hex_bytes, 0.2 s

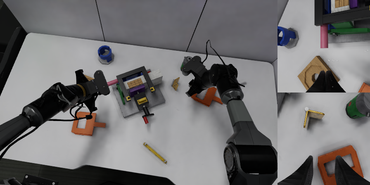R 219 758 351, -12 95 30, 74 -11 67, 27. L -159 710 311, 20 85 49, 34 41 -85, 0. Camera 870, 0 92 38, 100 0 0

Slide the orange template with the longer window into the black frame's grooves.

72B88982D83A7D9791BDD81D80D6FD83A895819FFF
